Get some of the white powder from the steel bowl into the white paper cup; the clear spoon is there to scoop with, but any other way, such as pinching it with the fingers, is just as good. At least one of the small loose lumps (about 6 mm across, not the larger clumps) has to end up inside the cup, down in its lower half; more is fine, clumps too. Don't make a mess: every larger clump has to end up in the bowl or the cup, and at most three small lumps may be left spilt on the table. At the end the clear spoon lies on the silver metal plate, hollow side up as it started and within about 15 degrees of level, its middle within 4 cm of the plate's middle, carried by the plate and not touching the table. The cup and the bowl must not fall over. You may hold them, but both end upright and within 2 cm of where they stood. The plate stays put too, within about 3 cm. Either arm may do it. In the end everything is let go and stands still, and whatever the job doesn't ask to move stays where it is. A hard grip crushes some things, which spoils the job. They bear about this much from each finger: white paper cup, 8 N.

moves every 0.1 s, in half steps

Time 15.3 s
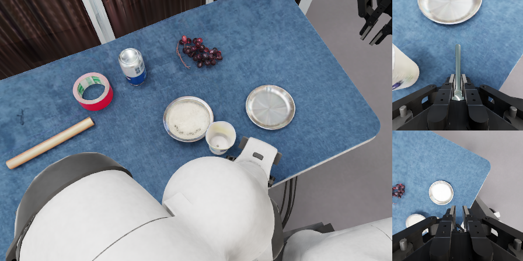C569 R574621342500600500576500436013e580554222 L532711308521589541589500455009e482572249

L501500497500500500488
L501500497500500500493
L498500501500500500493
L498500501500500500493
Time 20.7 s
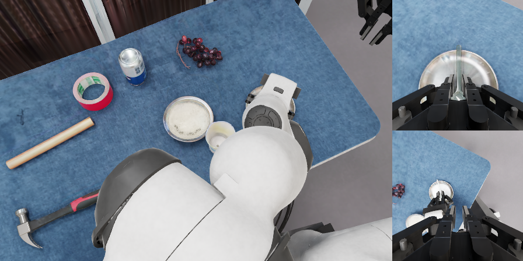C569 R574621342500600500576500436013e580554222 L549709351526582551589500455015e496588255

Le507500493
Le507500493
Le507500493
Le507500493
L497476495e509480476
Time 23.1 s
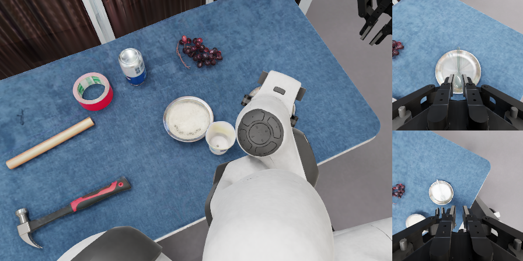C569 R574621342500600500576500436013e580554222 L542684338526582551589500455015e492567232

hold
hold
hold
hold
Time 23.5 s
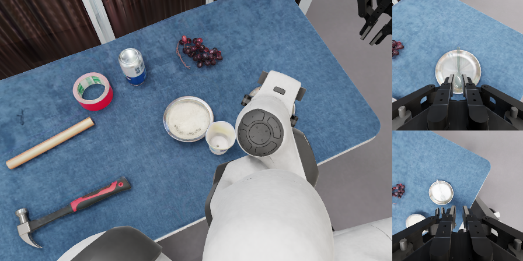C569 R574621342500600500576500436013e580554222 L542684338526582551589500455015e492567232

done
